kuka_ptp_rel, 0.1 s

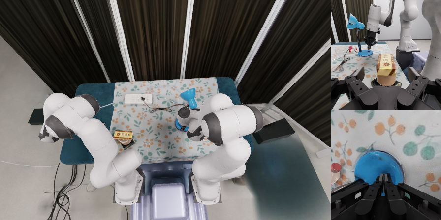R joints 4 1 8 -161 -62 169 142, 365 -134 62, 24 -12 -96, -88 39 -27, 1. L joints 30 26 28 -123 -34 66 127, 263 414 188, -8 -98 -18, -100 9 0, 85. Camera -193 7 1229, 50 0 -86, 0 -100 0

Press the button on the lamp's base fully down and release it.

R: PTP_REL {A1 0.03, A2 0.50, A3 -0.17, A4 0.29, A5 -1.28, A6 0.08, A7 1.14}
R: GRIP(0.0)
L: PTP_REL {A1 0.03, A2 0.00, A3 0.00, A4 0.00, A5 0.00, A6 0.00, A7 0.05}
L: GRIP(85.0)
